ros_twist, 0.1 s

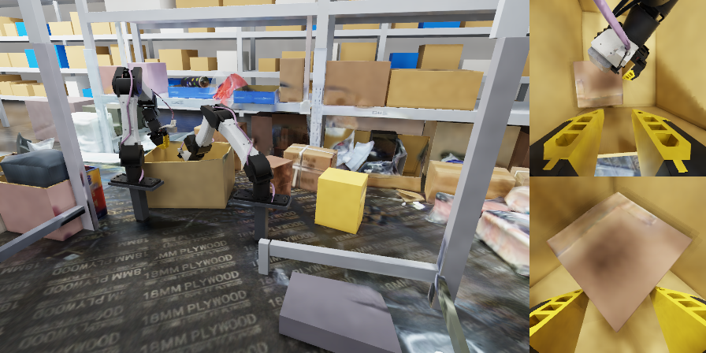R 321 233 100, 29 61 -74, 89 -45 -2, 78. L 300 324 247, 2 -38 -92, -97 -24 8, 36. Camera -907 -541 665, 89 25 -38, 28 -96 0

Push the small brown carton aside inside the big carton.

right_twist: {linear: {x: -0.068, y: 0.108, z: -0.052}, angular: {x: 0.03, y: 0.05, z: 0.45}}
right_gripper: {position: 0.078}
left_twist: {linear: {x: 0.008, y: 0.024, z: 0.073}, angular: {x: -0.09, y: -0.17, z: 0.18}}
left_gripper: {position: 0.036}
